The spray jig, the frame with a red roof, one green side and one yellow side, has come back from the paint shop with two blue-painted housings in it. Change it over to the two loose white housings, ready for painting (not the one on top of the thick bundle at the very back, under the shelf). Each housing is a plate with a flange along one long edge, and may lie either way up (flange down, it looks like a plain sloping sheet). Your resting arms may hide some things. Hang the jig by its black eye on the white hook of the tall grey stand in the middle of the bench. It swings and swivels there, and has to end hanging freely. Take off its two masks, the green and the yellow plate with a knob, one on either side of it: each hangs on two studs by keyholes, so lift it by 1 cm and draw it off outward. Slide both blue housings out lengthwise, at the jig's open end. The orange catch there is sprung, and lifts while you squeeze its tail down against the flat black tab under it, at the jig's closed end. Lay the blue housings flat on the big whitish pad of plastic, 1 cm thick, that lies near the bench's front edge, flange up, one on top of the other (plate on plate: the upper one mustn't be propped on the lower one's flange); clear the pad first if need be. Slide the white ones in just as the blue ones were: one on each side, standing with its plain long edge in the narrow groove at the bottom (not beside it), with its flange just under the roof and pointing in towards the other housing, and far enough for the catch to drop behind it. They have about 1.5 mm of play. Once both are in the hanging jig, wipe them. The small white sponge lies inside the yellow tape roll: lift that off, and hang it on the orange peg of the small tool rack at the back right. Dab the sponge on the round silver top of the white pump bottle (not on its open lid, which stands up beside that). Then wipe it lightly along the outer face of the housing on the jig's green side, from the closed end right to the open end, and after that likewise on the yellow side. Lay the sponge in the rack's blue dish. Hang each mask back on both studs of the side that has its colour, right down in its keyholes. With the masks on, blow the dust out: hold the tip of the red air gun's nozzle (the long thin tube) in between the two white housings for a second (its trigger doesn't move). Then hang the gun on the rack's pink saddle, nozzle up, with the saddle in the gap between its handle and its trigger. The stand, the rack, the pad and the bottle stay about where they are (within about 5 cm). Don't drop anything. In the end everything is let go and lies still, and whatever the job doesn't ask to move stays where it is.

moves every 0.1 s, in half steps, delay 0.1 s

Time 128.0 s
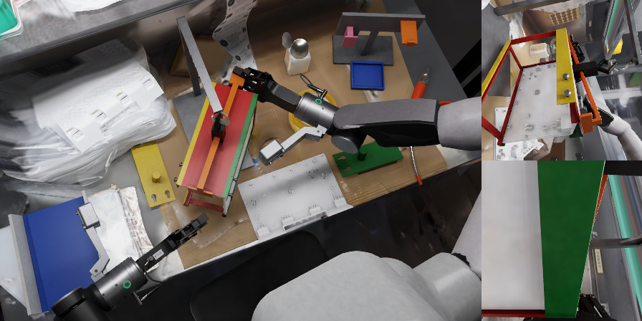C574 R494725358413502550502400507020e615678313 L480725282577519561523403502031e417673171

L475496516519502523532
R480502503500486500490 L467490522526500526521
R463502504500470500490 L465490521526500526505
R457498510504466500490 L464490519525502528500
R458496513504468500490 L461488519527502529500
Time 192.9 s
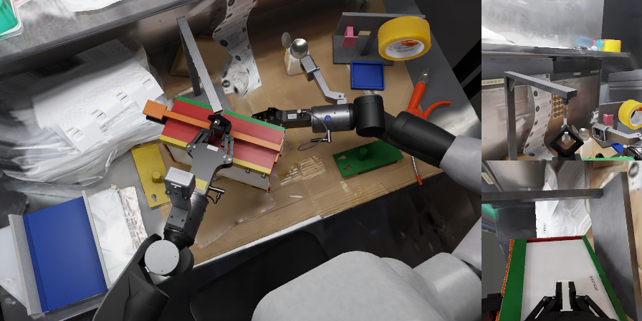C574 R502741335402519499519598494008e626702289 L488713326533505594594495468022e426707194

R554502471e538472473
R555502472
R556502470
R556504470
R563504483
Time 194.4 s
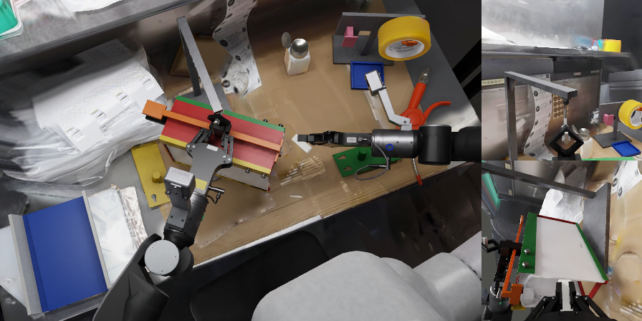C574 R527736324403524510526595518008e636657296 L488713326533505594595495468022e425707195

R509496489512502495493
R507492488511502497493
R505490491511502497493e498480499
R505490491511502497493e501484494
R504488493513502498493
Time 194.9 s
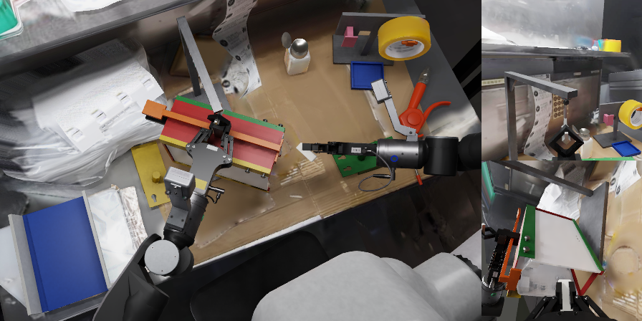C574 R529735321405526515529592526008e633650298 L488713326533505594595495468022e425707195

R503490495510500499493
R502494497
R499496502
hold
R499496502
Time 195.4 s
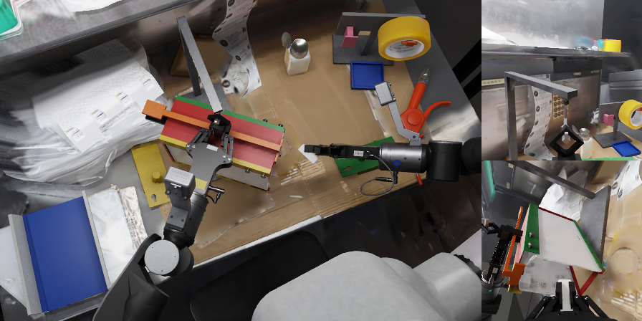C574 R530735320405526516530591529008e632648298 L488713326532505594595495468022e426708195

R499496502
R498496503
R498496503
R499496502
R499496502
R498496503
R498496503
R498498503
R498498503
R499496502545488493493 L499500502500486500490
R499498502589476486493 L498500503500474500490
R498498503603472485493 L510502499498472499490
R500500504603472485493 L511504497498474499490
R502500504602472482493 L511502497499474497490
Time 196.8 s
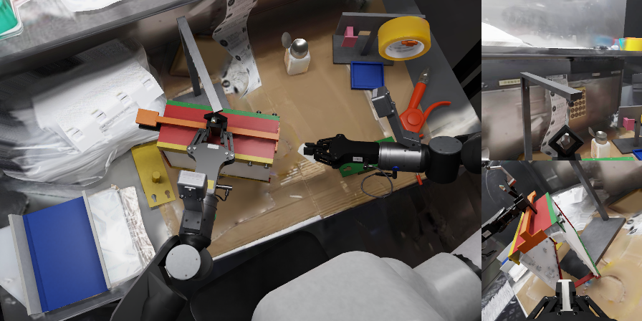C574 R529734320405526515525544586007e632649299 L486712327512505599599497488022e431713197

R501500503602474482493e507506492 L509502496499472497490
R501498503606470484493e521516480 L511502497498484496490
R500492509616470486493e526518474 L513502498
R498490512628466485493 L505502498
R496488511636464483493 L504502498
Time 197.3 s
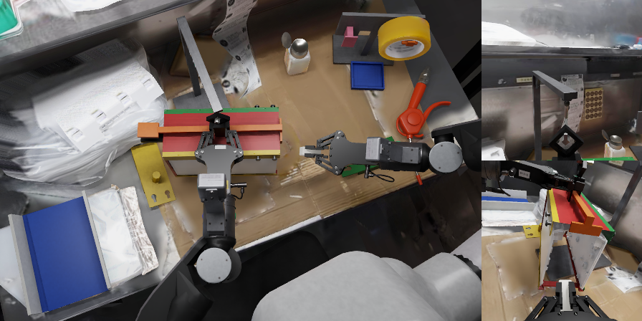C574 R530736319405529514503465594008e633651298 L487713327499506600600496501022e437719200

R486492485604474490493 L504502498
R473494455567486499493 L504502498
R468502436529496505493
R479504456509500505493
R469508466507502504493
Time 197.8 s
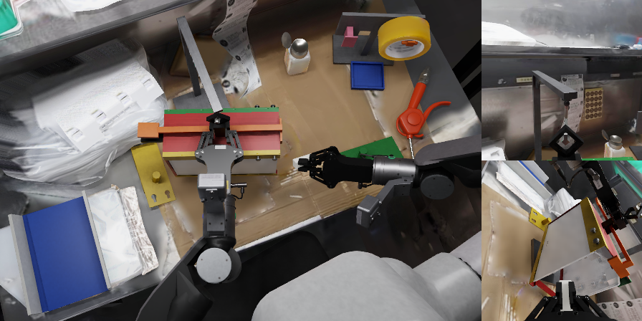C574 R526737310405525517492424564008e637659293 L487713327499506600600496501022e437719200

R452510463514502503493
R440506456515502506493
R461500476509502505493
R454498492509502505493
R438506495519500504493
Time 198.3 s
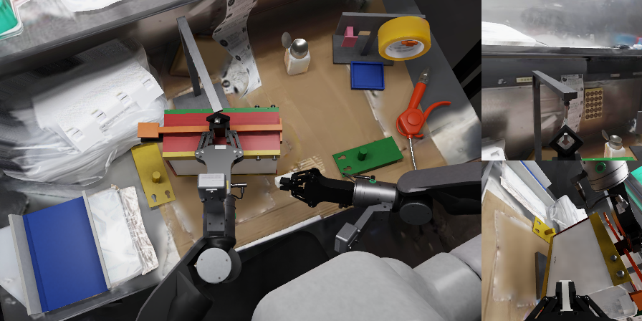C574 R513741302404521520492416554008e640678284 L487713327499506600600496501022e437719200

R425502499521502507493
R451500502511504504493
R450496506511504504493
R436502503520502502493
R424502505521502503493
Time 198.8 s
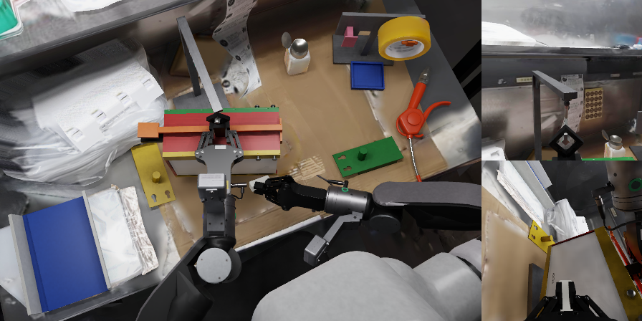C574 R500743301404517524494409542008e636696277 L487713327499506600600496501022e437719200

R449498505514502503493
R449498505514502503493
R435506505520502502493
R424504505521504503493
R449500505513502501493
